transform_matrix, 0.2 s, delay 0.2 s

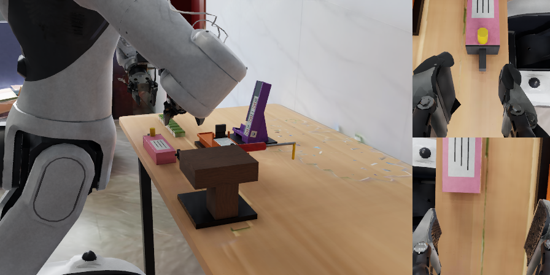R 242 28 128, -2 60 -80, 100 4 0, 84. L 205 291 130, 1 -86 -51, -100 -1 0, 39. Camera -75 -1043 442, 33 89 -31, 94 -34 0
right matrix: -0.035 0.999 -0.024 0.242 0.796 0.043 0.604 0.028 0.604 0.002 -0.797 0.128; gripper: 0.084
left matrix: 0.003 -1.000 0.013 0.205 -0.510 -0.012 -0.860 0.291 0.860 -0.004 -0.510 0.130; gripper: 0.039

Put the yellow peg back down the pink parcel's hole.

right matrix: -0.045 0.999 -0.026 0.243 0.790 0.052 0.611 0.027 0.611 0.007 -0.791 0.135
left matrix: 0.000 -1.000 0.014 0.207 -0.509 -0.012 -0.861 0.295 0.861 -0.008 -0.509 0.133; gripper: 0.040
